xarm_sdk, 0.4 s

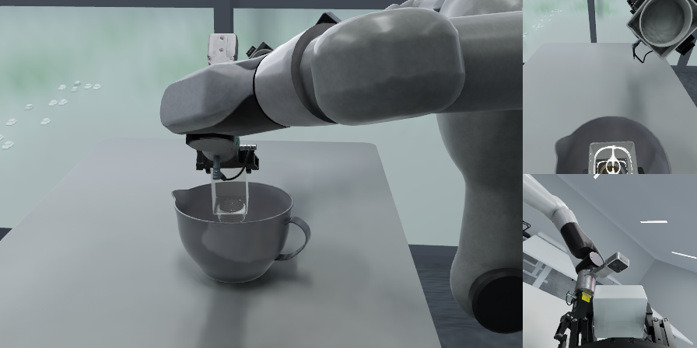R 359 -168 359, 19 93 32, 75 -35 56, 57. L 416 -47 217, 2 -85 -53, -100 -3 2, 57. Camera 288 1036 568, 7 -95 -32, -100 -7 0
right.set_servo_cartesian([359.4, -168.4, 358.6, 60.2, -49.6, -168.3])
right.set_gripper_position(696)
left.set_servo_cartesian([415.9, -47.4, 217.5, 178.3, -58.1, -86.7])
left.set_gripper_position(694)

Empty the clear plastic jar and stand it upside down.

right.set_servo_cartesian([359.5, -168.5, 358.6, 60.2, -49.6, -168.3])
right.set_gripper_position(206)
left.set_servo_cartesian([422.8, -61.7, 277.9, 180.2, -44.8, -89.3])
left.set_gripper_position(204)
